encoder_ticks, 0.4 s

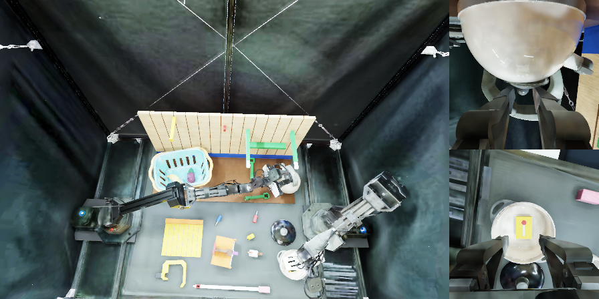R joints 37 -22 48 13 58 -70, -169 -307 99, -21 -4 -98, -20 98 0, 43. L joints 13 69 -57 -73 -9 72, 211 -308 95, 34 -92 -16, 94 35 0, 21. Camera -216 12 1228, 44 -1 -90, 2 -100 2
2470,1803,2593,2195,2704,1251,43,2200,2829,1400,1215,1947,2863,21

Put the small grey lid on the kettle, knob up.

2470,1803,2593,2195,2704,1251,44,2207,2827,1402,1289,1969,2797,9
